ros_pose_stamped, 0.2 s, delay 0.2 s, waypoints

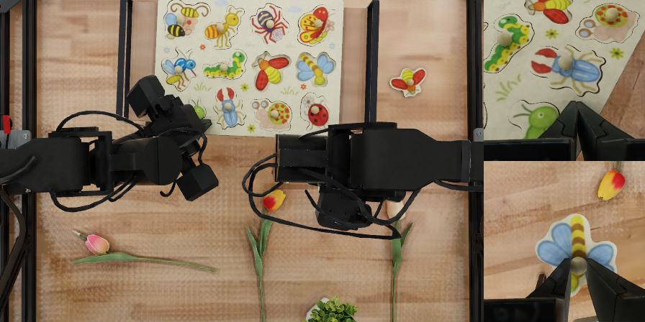R -5 -124 163, -10 3 -99, 21 98 1, 11. L 69 73 164, 35 -61 -71, -86 -51 1, 0. Camera 3 5 871, 1 1 -100, 0 -100 -1
right_pose: {position: {x: -0.0052, y: -0.1238, z: 0.1633}, orientation: {x: -0.105, y: -0.993, z: -0.012, w: 0.050}}
right_gripper: {position: 0.0113}
left_pose: {position: {x: 0.0688, y: 0.0733, z: 0.1637}, orientation: {x: 0.803, y: -0.456, z: 0.330, w: 0.195}}
left_gripper: {position: 0.0000}

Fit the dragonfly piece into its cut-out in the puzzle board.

right_pose: {position: {x: 0.0290, y: -0.1179, z: 0.1924}, orientation: {x: -0.314, y: -0.947, z: -0.057, w: 0.045}}
right_gripper: {position: 0.0000}
left_pose: {position: {x: 0.0687, y: 0.0731, z: 0.1637}, orientation: {x: 0.803, y: -0.456, z: 0.329, w: 0.196}}
